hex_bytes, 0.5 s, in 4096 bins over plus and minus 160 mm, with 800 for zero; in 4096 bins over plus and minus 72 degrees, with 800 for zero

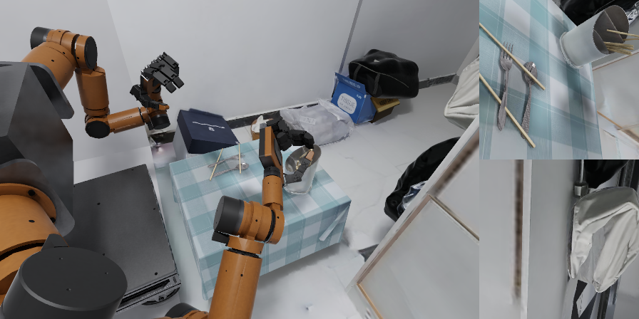R 218 512 588, 99 -13 6, 12 58 -80, 10, tips -95 -83 139, -82 -93 137, -53 -103 135, -37 -90 42, -19 -109 34. L -245 488 812, 60 50 -62, 64 -77 1, 84, tips -95 67 155, -127 154 153, -103 174 151, -37 90 43, -19 109 35. Camera 794, 0 70 72, 100 0 0

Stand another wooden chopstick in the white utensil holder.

2E890480283079F70BF1680080080080080080080080080080080080080080080080080080080080080071C800800800800800800800800800800800800800800800
